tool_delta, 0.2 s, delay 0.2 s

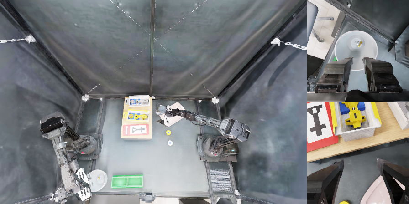R 60 991 357, -70 71 11, 22 6 97, 55. L -349 962 -58, 0 100 2, -49 -2 87, 19. Camera 1135, 2 90 44, 100 -3 0

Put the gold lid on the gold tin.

R435475490496494502501 L500500500500500500501
